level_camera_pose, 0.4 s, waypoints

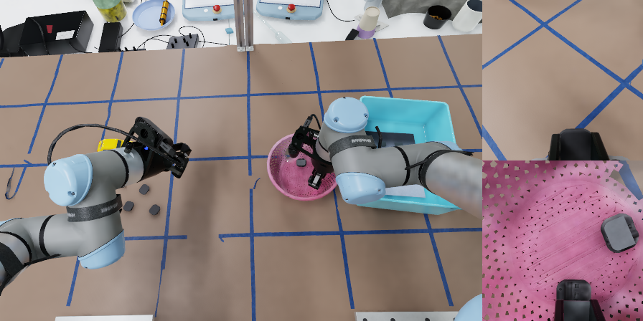R 180 771 300, 0 100 0, 48 0 87, 23. L -178 638 329, 40 73 56, 75 9 -65, 25. Camera 806, -4 91 42, 100 5 0
R545693325500600500548500587023 L455659332540573556575509435025

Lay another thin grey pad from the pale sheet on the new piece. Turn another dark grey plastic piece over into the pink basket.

R544693325500600500549500587012 L459657331543566562577509437000
